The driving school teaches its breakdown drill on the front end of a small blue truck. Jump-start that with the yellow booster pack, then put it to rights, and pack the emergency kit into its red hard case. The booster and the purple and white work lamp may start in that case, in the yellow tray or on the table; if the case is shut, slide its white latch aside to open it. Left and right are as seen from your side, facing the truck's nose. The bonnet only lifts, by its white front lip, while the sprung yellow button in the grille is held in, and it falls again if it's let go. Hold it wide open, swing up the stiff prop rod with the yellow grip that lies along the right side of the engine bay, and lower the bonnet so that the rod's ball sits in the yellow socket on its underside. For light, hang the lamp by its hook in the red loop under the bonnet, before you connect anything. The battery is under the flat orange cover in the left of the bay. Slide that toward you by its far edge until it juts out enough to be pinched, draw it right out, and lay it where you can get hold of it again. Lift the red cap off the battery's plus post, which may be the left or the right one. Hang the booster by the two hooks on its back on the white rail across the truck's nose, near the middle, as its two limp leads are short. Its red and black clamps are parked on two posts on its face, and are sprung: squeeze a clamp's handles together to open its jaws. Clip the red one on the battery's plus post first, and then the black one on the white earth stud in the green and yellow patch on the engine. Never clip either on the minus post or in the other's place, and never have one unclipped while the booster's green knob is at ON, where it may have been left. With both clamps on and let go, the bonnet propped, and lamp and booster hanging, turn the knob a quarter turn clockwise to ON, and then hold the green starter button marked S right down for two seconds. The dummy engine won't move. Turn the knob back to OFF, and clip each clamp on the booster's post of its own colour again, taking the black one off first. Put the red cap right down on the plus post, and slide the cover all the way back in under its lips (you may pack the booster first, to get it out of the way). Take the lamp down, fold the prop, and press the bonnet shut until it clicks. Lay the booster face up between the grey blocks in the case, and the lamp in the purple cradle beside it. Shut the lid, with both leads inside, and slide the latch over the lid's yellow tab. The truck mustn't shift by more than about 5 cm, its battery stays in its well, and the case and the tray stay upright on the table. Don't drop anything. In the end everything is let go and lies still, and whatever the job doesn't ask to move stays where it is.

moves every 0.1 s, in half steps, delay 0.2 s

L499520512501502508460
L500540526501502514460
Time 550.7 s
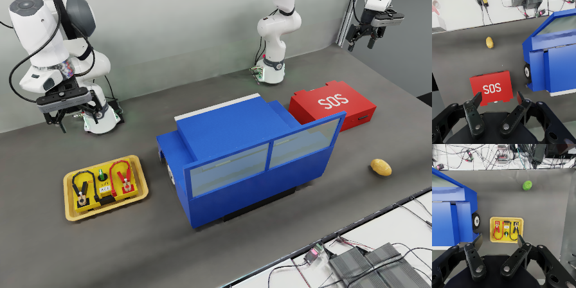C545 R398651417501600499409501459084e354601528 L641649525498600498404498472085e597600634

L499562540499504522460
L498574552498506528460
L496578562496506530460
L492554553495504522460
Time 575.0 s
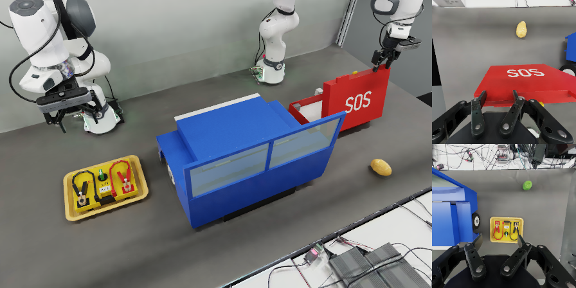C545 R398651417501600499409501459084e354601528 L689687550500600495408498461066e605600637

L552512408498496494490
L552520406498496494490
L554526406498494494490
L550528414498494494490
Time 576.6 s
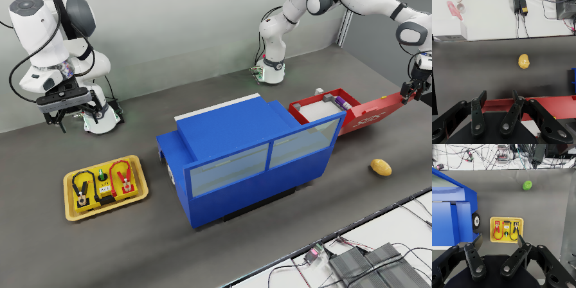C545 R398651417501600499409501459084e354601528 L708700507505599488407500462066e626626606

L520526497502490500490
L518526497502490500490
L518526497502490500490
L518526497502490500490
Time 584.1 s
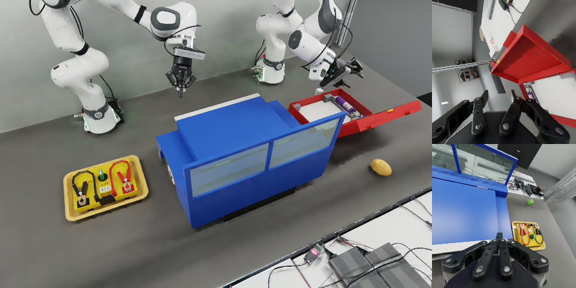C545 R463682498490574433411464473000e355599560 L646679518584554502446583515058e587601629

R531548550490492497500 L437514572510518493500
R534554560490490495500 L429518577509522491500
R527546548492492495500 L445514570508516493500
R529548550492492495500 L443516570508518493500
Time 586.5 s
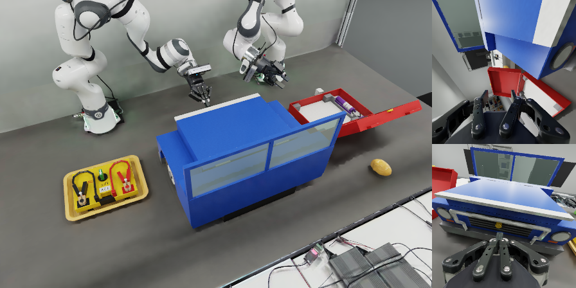C545 R490723531543552426418489444000e383607542 L579697541575537445484590540058e581596654

R518534493501490486500 L452522533488524501500
R520530493501490484500 L446526532486526501500
R512524495501492488500 L438530530484528501500
R504520500502494494500 L434536527482530499500
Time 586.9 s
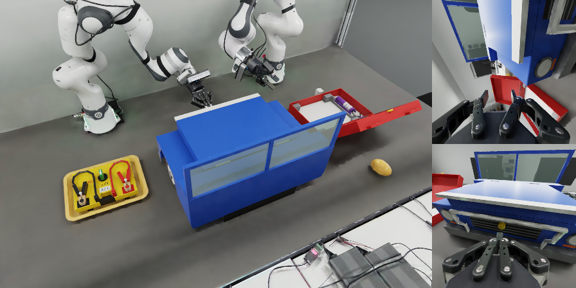C545 R494728528551548429420497440000e386609538 L568700543567533433489593535058e580597655

R500512506 L439538524484526499500
R501508508 L447540520484522499500
R501506508 L457536515486518499500
R498506506 L467532510486514499500
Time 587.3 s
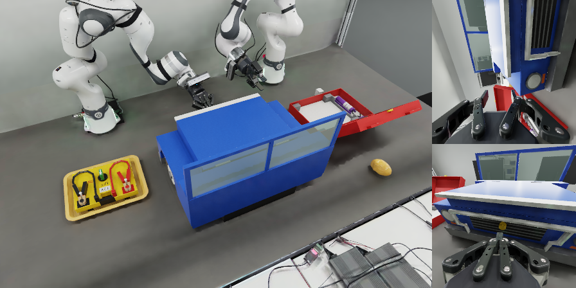C545 R495730527554547430421499438000e388610537 L554702545554526420493596526058e578597655

R498508504 L477526510488510499500
R496506502 L484522507490508499500
R498504500 L490516505492506499500
L494512504494504498500
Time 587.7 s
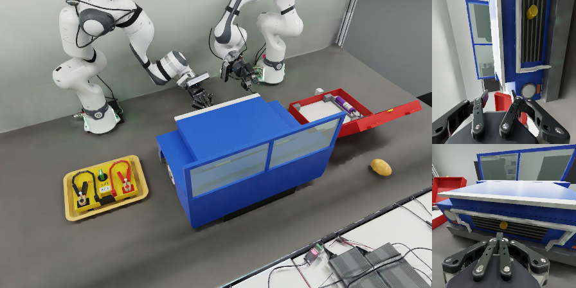C545 R495730528555547431422500437000e388610537 L545706546544520412493598519058e574598649

L498510504494502496500
L498510504494502496500
L498512504494502496500
L498514504496502496500
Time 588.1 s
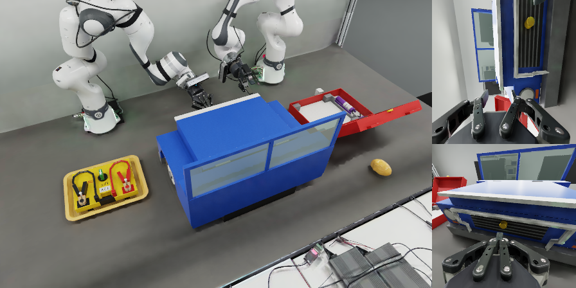C545 R494731528556547431422500437000e388610537 L542707546541517410493599516058e572598647

L504512504
L510508503
L516506503
L518504503
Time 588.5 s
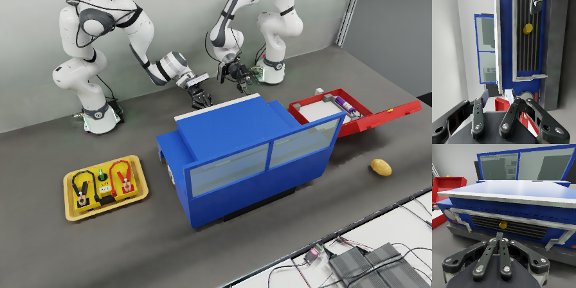C545 R494731528556547431422500437000e388610537 L539708546538515409493599514058e570599645

L518504503
L518504505
L518506505
L516506505
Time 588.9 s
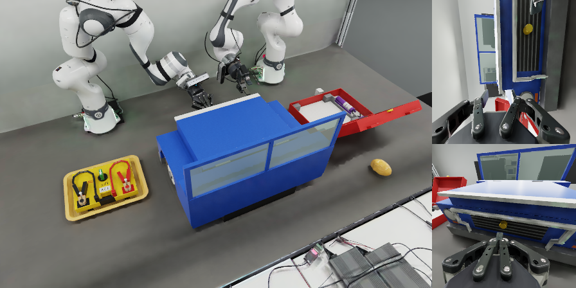C545 R494731528556547431422500437000e388610537 L540708546539515409494599513058e570599644

L514504505
L510502503
L506498504
L504498504
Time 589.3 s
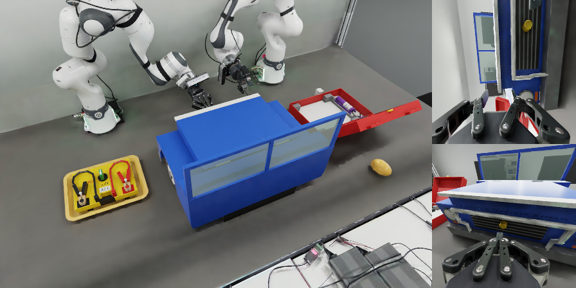C545 R494731528556547431422500437000e388610537 L541709546540514409495599513058e569599643

L502496504
L502496502
L502496502
L502496502
L502496502
L502496502
L502496502
L502496502
L502496502
L502496502
L502496502
L502496502
L502496502
R511506487 L503496492
R522512474 L507498482
R530520464 L508500471
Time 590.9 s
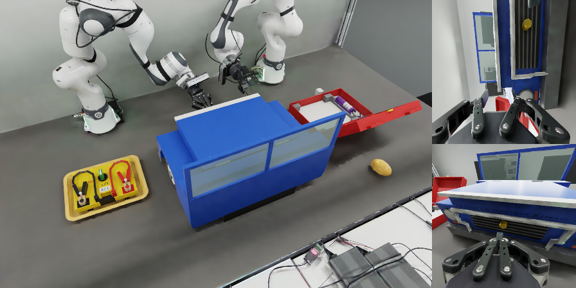C545 R495731528556547431422500437000e388610537 L542709546540514409495599513058e570599644

R533526460 L510502463
R531526460 L505504456
R528522462 L501504450
R526518464 L499506448
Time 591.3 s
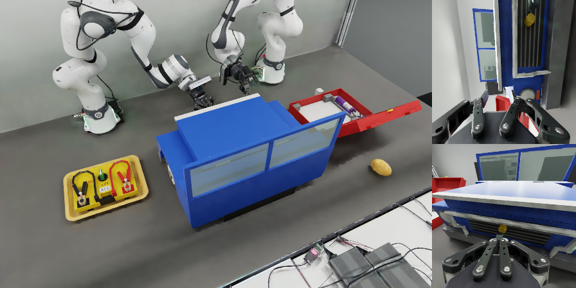C545 R498732523556546431422500437000e390612535 L544709545542514410495599513058e570599643

R526514466 L497510448
R524514470 L497512452
R524512468 L495514454
R524510462 L493514458
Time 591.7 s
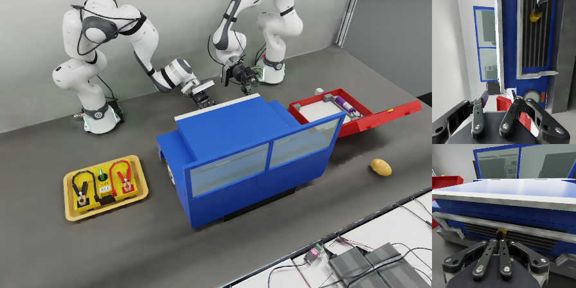C545 R501734519556547432423501437000e392614532 L546707541542513410495599512058e571599643

R521506460 L489516463
R521506458 L490516465
R523506456 L490518465
R523506452 L491518462
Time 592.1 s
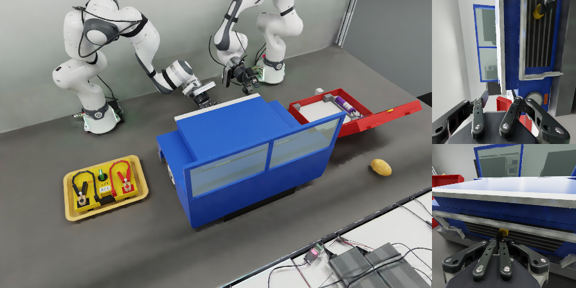C545 R503736518557547433423501436000e394615531 L547707539542513410494599511058e571599642

R525506450 L491518460
R523504452 L491518462
R519502455 L490518467
R517500457 L488520469
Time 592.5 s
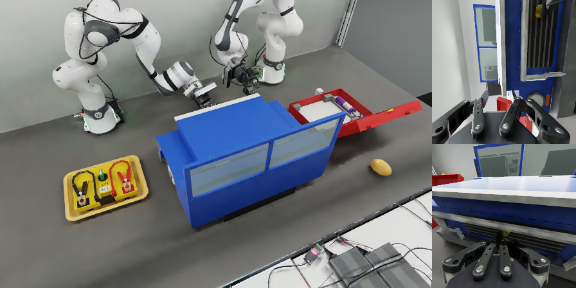C545 R504737517557547433423502436000e394616530 L548707537542513410494599511058e571599642

R515498457496504502500 L486520471
R515498457496504502500 L486520471
R515498457496504502500 L486520471
R515498457496504502500 L488520475
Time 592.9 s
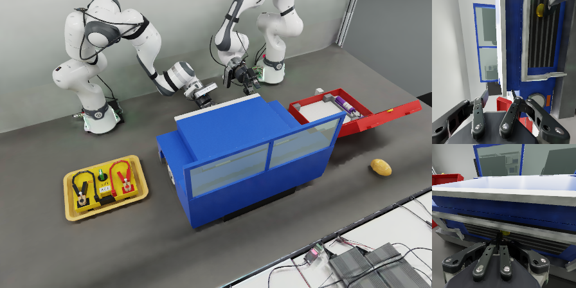C545 R504737517557548433423502436000e395616530 L548707537541513410494599511058e571599641

R515498457496504502500 L493520482
R513498457496504502500 L493516490
R513498457496504502500 L494510496
R513498457496504502500 L496502500
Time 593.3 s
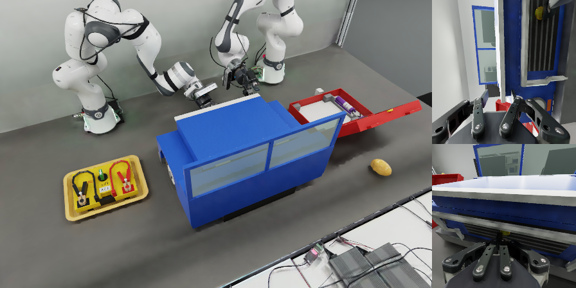C545 R504737517557548433423502436000e395616530 L547708534540514409494599513058e571600639

R513498457496504502500 L498494502
R513498457496504502500 L500490504
R513498457496504502500 L502490504
R513498457496504502500 L502490504
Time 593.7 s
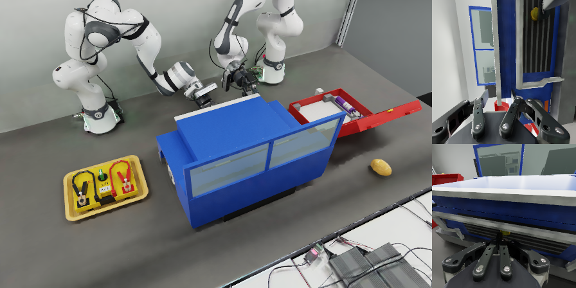C545 R504737517557548433423502436000e395616530 L546710533540515410495599514058e570600637

R513498457496504502500 L502490504
R513498457496504502500 L502490504
R513498457496504502500 L502492504
R513498457496504502500 L500492504
R513498457496504502500 L500494504
R513498457496504502500 L500494504
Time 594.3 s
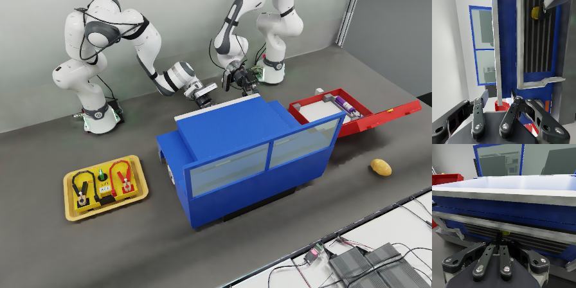C545 R504737517557548433423502436000e395616530 L546710533540515410495599514058e570600637

R513498457496504502500 L500494504
R513498457496504502500 L500494504
R513498457496504502500 L502496504
R513498457496504502500 L502498506
R513498457496504502500 L502500506
R513498457496504502500 L502502506
R513498457496504502500 L502502504
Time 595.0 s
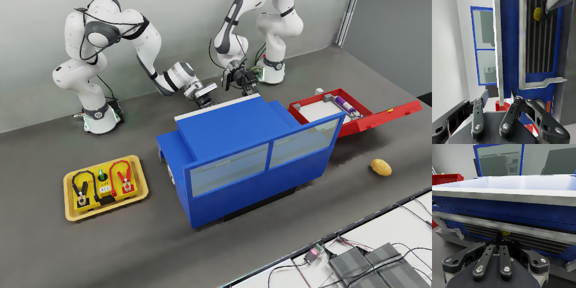C545 R504737517557548433423502436000e395616530 L546709533540514409495599513058e570600638

R513498457496504502500
R513498457496504502500
R513498457496504502500
R513498457496504502500
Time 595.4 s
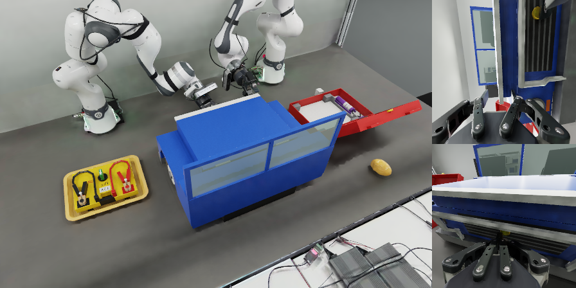C545 R504737517557548433423502436000e395616530 L546709533540514409495599513058e570600638

R513498457496504502500 L498500500500498502460
R513498457496504502500 L498500500500498502460
R513498457496504502500 L498500500500498502460
R513498457496504502500 L500502500500498502460
R513498457496504502500 L500502500500498502473
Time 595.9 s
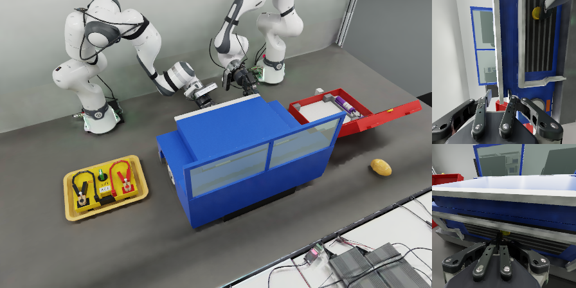C545 R504737517557548433423502436000e395616530 L546709533540514409495599513035e570600638

R513498457496504502500 L500500498498498502482
R513498457496504502500 L502498498498498502487
R513498457496504502500 L502498498498498500487
R513498457496504502500 L502498498498498500487
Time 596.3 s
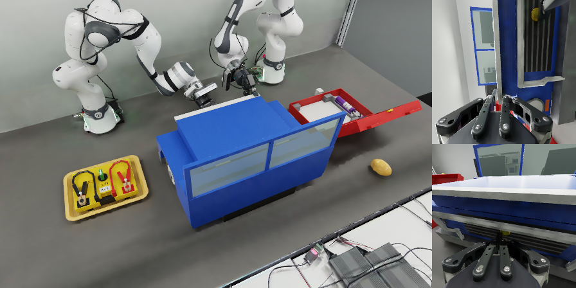C545 R504737517557548433423502436000e395616530 L546709534540514409495599514014e570600638

R513498457496504502500
R513498457496504502500
R513498457496504502500
R513498457496504502500
R513498457496504502500 L502480498504500502490
R513498457496504502500 L502462496510504505490
R513498457496504502500 L502442494515506507490
R513498457496504502500 L502424494519508509490
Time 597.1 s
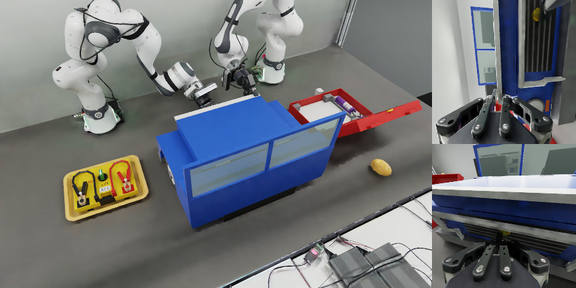C545 R504737517557548433423502436000e395616530 L546709534540514409494599513014e571600639

R513498457496504502500 L503404488523514512490
R513498457496504502500 L505392484525516514490
R513498457496504502500 L505410484519516511490
R513498457496504502500 L509406479517518511490
